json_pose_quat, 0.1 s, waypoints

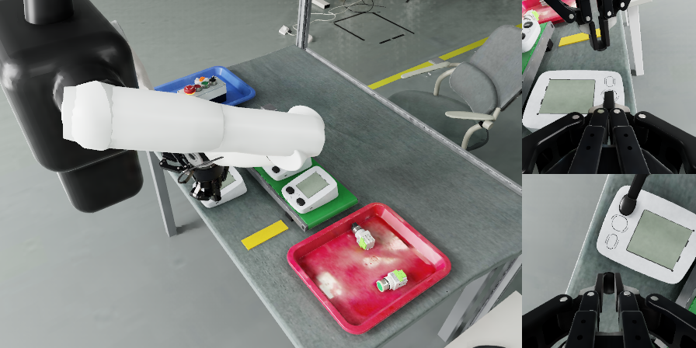R 230 -58 70, 15 16 -98, 89 40 20, 15. L 217 44 58, 13 -88 -46, -97 -1 -24, 0. Camera -60 -775 870, 37 62 -69, 86 -52 0
{"right": {"position": [0.230, -0.058, 0.070], "rotation": [0.019, 0.537, 0.837, 0.106], "gripper": 0.015}, "left": {"position": [0.217, 0.044, 0.058], "rotation": [0.283, 0.562, -0.643, 0.437], "gripper": 0.000}}

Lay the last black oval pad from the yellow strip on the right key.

{"right": {"position": [0.219, -0.033, 0.071], "rotation": [0.022, 0.590, 0.799, 0.117], "gripper": 0.011}, "left": {"position": [0.217, 0.044, 0.057], "rotation": [0.284, 0.560, -0.644, 0.438]}}
